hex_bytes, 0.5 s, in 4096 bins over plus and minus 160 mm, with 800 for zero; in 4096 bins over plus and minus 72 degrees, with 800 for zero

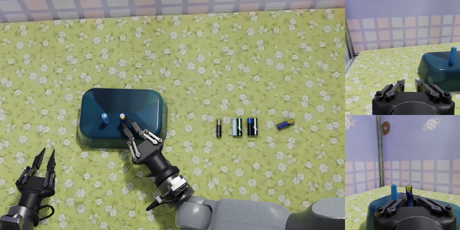R -122 1131 359, -60 3 80, 80 0 60, 13. L -313 1152 280, 14 34 93, 99 0 -15, 25. Camera 1223, 0 95 31, 100 0 0

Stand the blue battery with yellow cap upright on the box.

7F58087FA7EF7FF802A9E800800800800800800B90
